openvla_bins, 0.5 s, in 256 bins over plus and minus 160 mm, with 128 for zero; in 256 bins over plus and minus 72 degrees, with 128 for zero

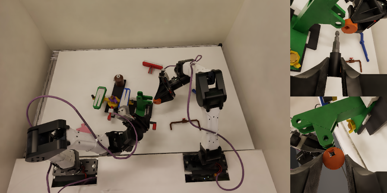R 64 13 949, -87 46 15, 39 50 77, 40. L 4 102 893, 31 -66 68, 71 -31 -63, 21. Camera 945, -1 -51 -86

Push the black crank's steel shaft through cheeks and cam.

123 127 128 128 128 128 86 128 128 128 128 128 128 19
